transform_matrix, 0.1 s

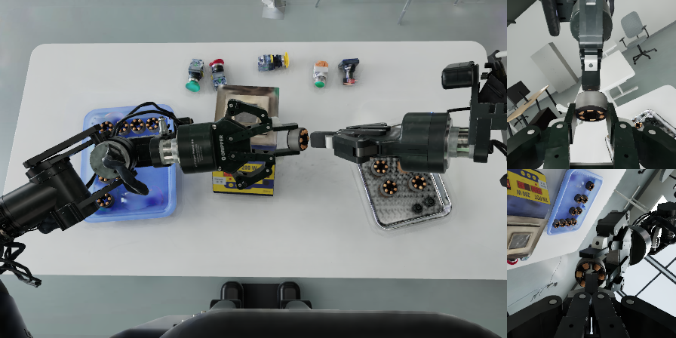R 328 -77 353, 19 87 -46, -51 49 71, 0. L 336 -37 331, 12 -99 -1, -84 -10 -54, 34. Camera 135 1 859, 28 3 -96, 2 -100 -3
right matrix: -0.838 -0.509 0.194 0.328 -0.098 0.491 0.866 -0.077 -0.536 0.707 -0.461 0.353; gripper: 0.000
left matrix: -0.531 -0.839 0.120 0.336 -0.069 -0.098 -0.993 -0.037 0.845 -0.535 -0.005 0.331; gripper: 0.034

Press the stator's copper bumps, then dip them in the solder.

right matrix: -0.839 -0.508 0.195 0.329 -0.096 0.491 0.866 -0.074 -0.536 0.707 -0.461 0.350
left matrix: -0.531 -0.839 0.119 0.336 -0.069 -0.097 -0.993 -0.037 0.845 -0.535 -0.006 0.331; gripper: 0.022
